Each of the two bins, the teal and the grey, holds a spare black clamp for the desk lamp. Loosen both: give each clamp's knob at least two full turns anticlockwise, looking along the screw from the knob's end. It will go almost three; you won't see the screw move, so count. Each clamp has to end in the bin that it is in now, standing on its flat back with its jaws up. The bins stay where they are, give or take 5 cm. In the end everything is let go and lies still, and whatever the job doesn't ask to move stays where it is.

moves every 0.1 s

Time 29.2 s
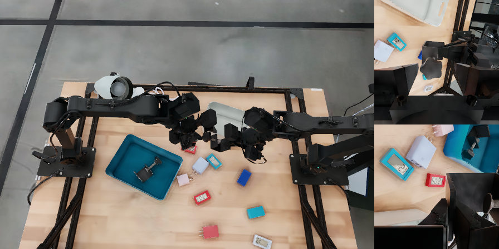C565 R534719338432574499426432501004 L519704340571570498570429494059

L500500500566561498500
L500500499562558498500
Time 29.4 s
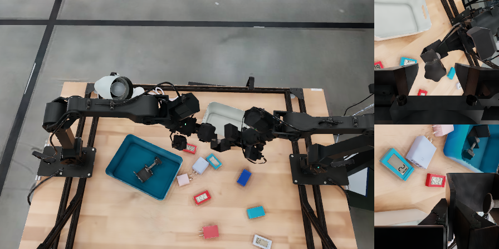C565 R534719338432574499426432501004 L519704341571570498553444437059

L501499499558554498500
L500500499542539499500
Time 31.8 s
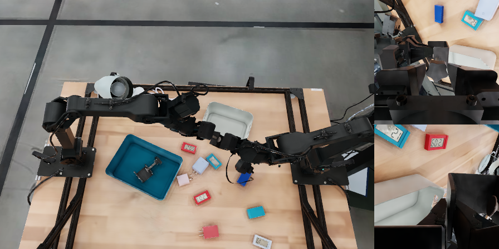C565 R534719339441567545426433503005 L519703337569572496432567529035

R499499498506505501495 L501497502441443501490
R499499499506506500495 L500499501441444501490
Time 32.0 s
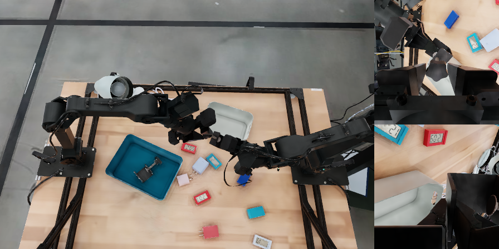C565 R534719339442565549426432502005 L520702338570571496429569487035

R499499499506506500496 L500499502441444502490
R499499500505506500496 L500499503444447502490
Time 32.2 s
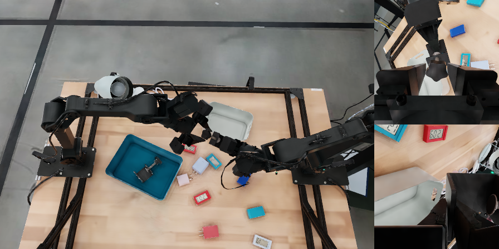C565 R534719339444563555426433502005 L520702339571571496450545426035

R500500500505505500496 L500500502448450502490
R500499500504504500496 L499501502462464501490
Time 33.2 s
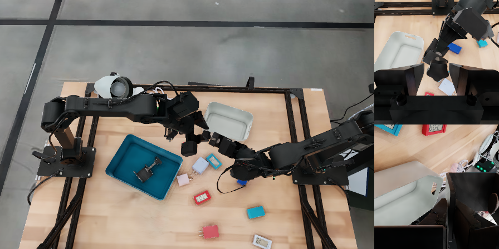C565 R533719338447560560426433502004 L519702340571570496495500400048

L494494500498498500519
L487488500
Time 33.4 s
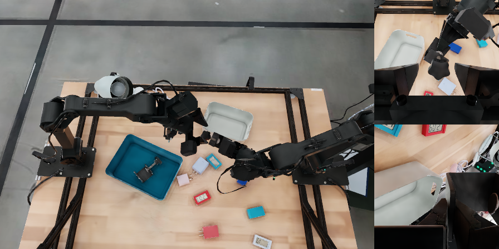C565 R533719338447560560426433502004 L518701341571570497497499400059

R504501509497501500496 L476477501
R508501518494503500496 L467469500
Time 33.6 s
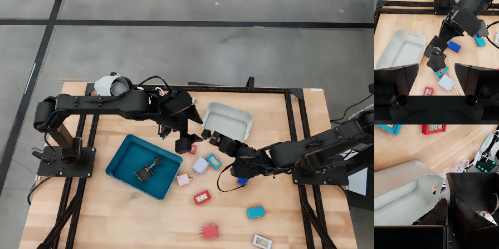C565 R534719340448561559427432505004 L512696341571570497498498400059

R514501528488503494496 L465467500
R516501532484501488496 L466468500501501500500
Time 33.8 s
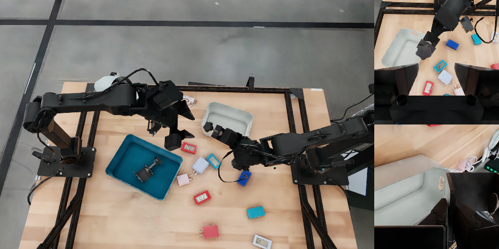C565 R536719344450565557426434511004 L507691341571570497498498400059

R517503534479500482496 L475476500
R517504532477499479496 L483483500
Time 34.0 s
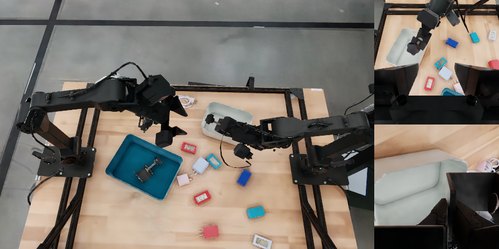C565 R541720353463582543416450522004 L501684341571570497497499400059

R517507530475499478496 L493492499
R517511528475500478496 L498497500
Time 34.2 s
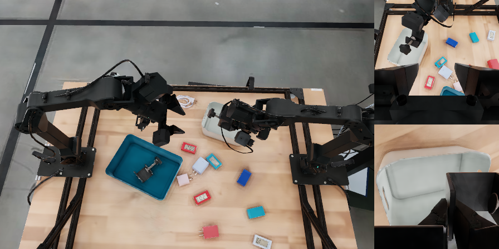C565 R544721359477593527410469529004 L500683341571570497497499400059

R515519526476500479496
R515525526476501480496
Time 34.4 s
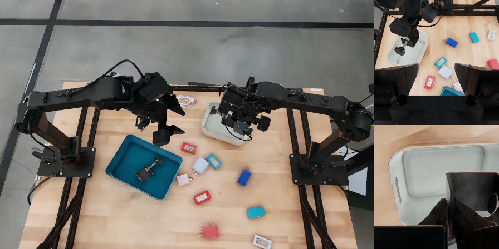C565 R547725364491599511407487534004 L500683341571570497497499400059

R510543518483500485496
R505555511490500491496
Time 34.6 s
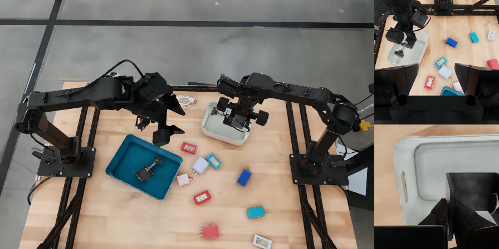C565 R550733367500600501406500535004 L500683341571570497497499400059

R501555503495500496496
R500546501
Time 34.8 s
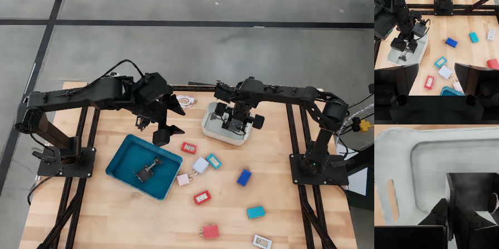C565 R550744368502600498406503535004 L500683341571570497497499400059

R500533500
R500524499
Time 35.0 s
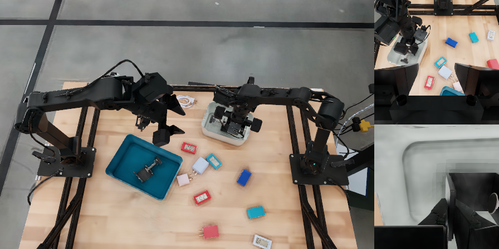C565 R550750368502600498406503535004 L500683341571570497497499400059

R500514500
R500511499
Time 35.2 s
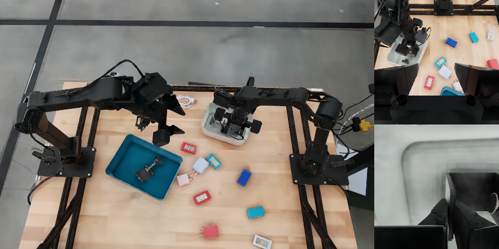C565 R550753368502600498406503535004 L500683341571570497497499400059

R500506500
R501503499
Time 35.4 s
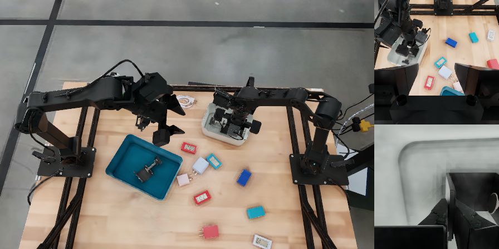C565 R550753368502600498406503535004 L500683341571570497497499400059

hold
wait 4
R500501500500500500521
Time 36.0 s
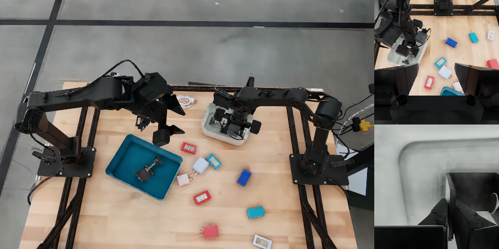C565 R550754368502600498406503535006 L500683341571570497497499400059

R500502500500500500521
R501491499500500500516
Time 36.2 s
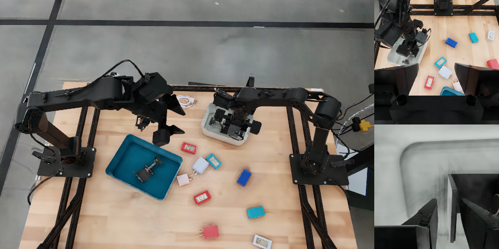C565 R550754368502600498406503535022 L500683341571570497497499400059

R500480500
R499462501
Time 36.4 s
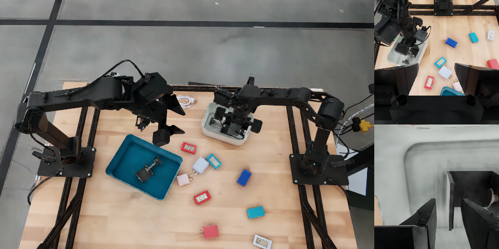C565 R550749368502600498406503535024 L500683341571570497497499400059

R500450501
R499445501501500501510
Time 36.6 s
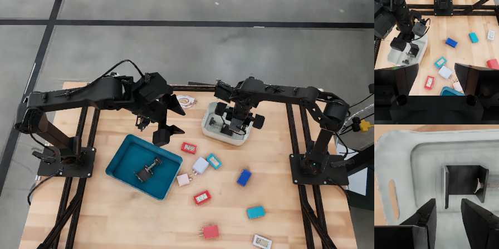C565 R550738368502600498406503535025 L500683341571570497497499400059

R501447500500500500510
R500460501500500500512
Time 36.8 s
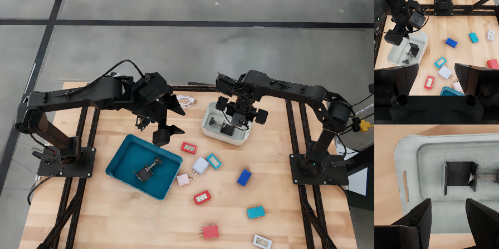C565 R550729367503600497406503535034 L500683341571570497497499400059

R500473501501500500507
R500488501
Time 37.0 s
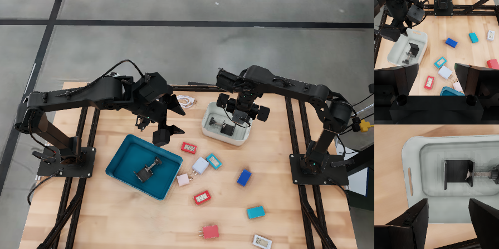C565 R550724367502600497406503535039 L500683341571570497497499400059

R500496501
hold
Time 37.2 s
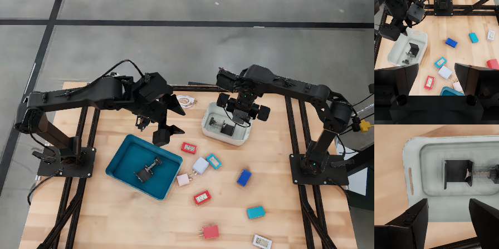C565 R550724367502600497406503535039 L500683341571570497497499400059

hold
hold
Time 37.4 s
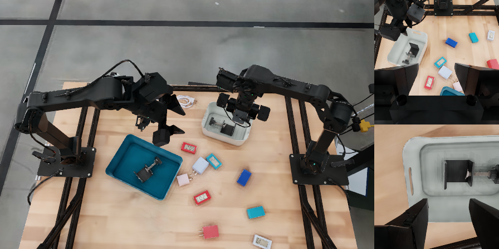C565 R550724367502600498406503535039 L500683341571570497497499400059

hold
hold
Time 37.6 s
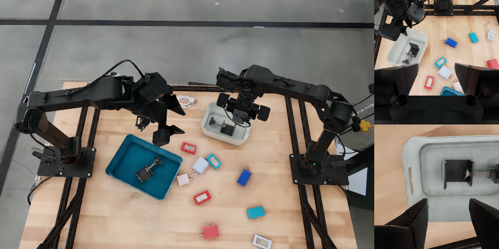C565 R550724367502600498406503535039 L500683341571570497497499400059

hold
hold
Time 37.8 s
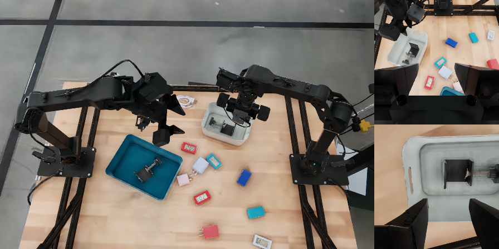C565 R550724367502600498406503535039 L500683341571570497497499400059

hold
hold
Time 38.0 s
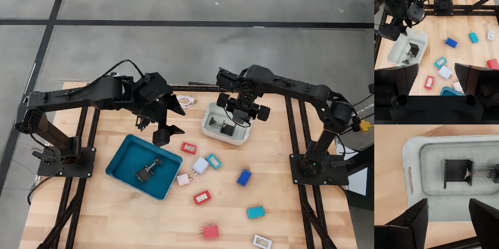C565 R550724368502600498406503535039 L500683341571570497497499400059

hold
hold
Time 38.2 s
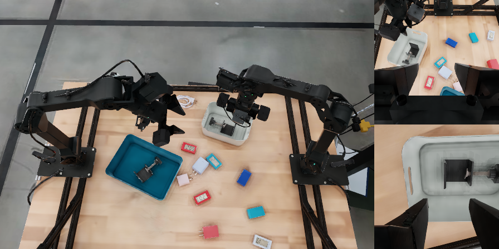C565 R550724368502600498406503535039 L500683341571570497497499400059

done
